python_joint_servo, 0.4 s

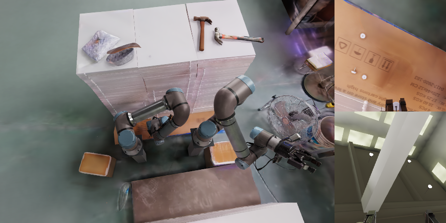R joints -60 -93 132 -247 -86 337, -333 -644 1205, -72 -50 47, 35 -86 -38, 62. L joints 13 -16 136 -202 -74 -105, 261 56 322, 24 20 -95, -46 88 7, 10. Camera -340 44 2097, 38 -5 -92, -12 -99 0
right.servo_j([-1.046, -1.619, 2.300, -4.303, -1.499, 5.883])
right.gripper.move(0.062)
left.servo_j([0.223, -0.271, 2.369, -3.519, -1.295, -1.831])
left.gripper.move(0.010)

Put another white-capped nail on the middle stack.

left.servo_j([0.237, -0.635, 2.501, -3.280, -1.294, -1.790])
left.gripper.move(0.000)
